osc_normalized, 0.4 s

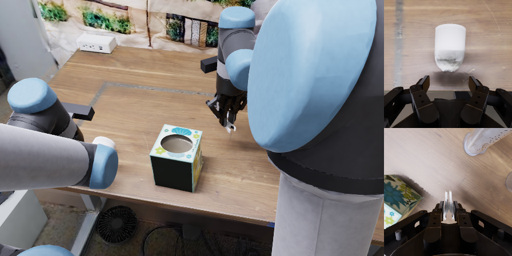R 517 23 125, -1 0 -100, 61 -80 0, 18. L 340 379 72, 24 0 -97, -3 -100 -1, 70. Camera -119 0 713, 70 13 -70, 18 -98 -1

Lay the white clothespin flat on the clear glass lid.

[0.243, -0.169, 0.034, 0.002, -0.002, -0.090, 1.00, 0.000, 0.000, 0.000, 0.000, 0.000, 0.000, -0.65]
